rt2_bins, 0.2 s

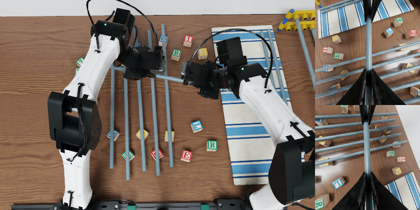R 384 -86 152, 30 51 -81, 95 -22 22, 12. L 414 42 154, -7 -58 -81, -97 23 -8, 12. Camera 17 31 925, 35 0 -94, -1 -100 0

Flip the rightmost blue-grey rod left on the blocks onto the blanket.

0 128 128 128 128 128 128 255 128 128 128 128 128 128 191
